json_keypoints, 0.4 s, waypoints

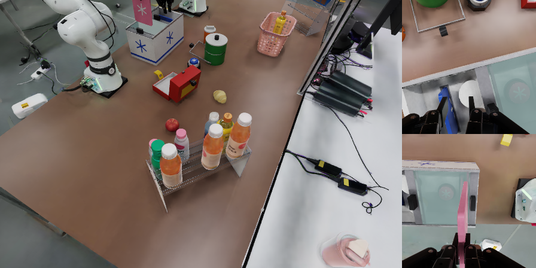R 50 -206 372, -32 -3 -95, 5 -100 1, 9. L 68 -6 232, 14 -5 -99, -21 -98 2, 32. Camera 867 -1152 877, -24 54 -81, 88 47 5
{"right": {"points": [88.7, -202.4, 485.5, 49.5, -191.3, 371.7, 50.9, -220.2, 372.1]}, "left": {"points": [51.1, 0.2, 350.3, 62.2, -31.5, 232.2, 73.3, 19.8, 231.1]}}

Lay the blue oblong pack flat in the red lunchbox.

{"right": {"points": [82.3, -203.7, 488.3, 46.6, -192.6, 373.9, 46.8, -212.6, 373.6]}, "left": {"points": [20.5, 23.9, 345.8, 32.3, -3.9, 226.8, 35.3, 48.4, 226.4]}}
